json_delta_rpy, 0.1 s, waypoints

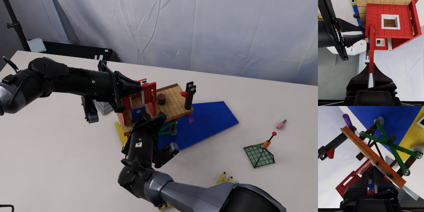R 370 48 156, 93 13 -34, -35 61 -71, 12. L 389 74 264, 45 -74 -50, 85 53 -1, 5. Camera -16 -55 734, 60 10 -79, 16 -99 0

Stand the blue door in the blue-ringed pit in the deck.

{"right": {"position": {"x": 0.1, "y": 0.1, "z": 0.4}, "rotation": {"roll": 0.7, "pitch": 0.2, "yaw": 0.2}, "grip": 0.00}, "left": {"position": {"x": 1.8, "y": 0.1, "z": 0.0}, "rotation": {"roll": 0.2, "pitch": -0.1, "yaw": -0.3}, "grip": 0.00}}
